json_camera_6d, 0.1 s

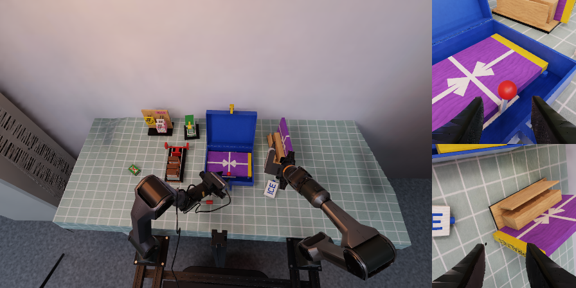R 260 90 965, 3 -8 100, 23 -97 -9, 33. L 33 144 1054, 69 -30 66, 67 62 -41, 38. Camera 1053, -2 -50 -86
{"right": {"position": [0.260, 0.090, 0.965], "rotation": [-0.973, -0.231, 0.012, 0.229, -0.969, -0.089], "gripper": 0.033}, "left": {"position": [0.033, 0.144, 1.054], "rotation": [0.286, -0.721, -0.631, 0.668, 0.622, -0.408], "gripper": 0.038}}

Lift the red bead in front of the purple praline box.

{"right": {"position": [0.243, 0.091, 0.979], "rotation": [-0.987, -0.085, -0.134, 0.110, -0.975, -0.194], "gripper": 0.031}, "left": {"position": [0.050, 0.134, 1.066], "rotation": [0.278, -0.716, -0.641, 0.667, 0.623, -0.407], "gripper": 0.038}}
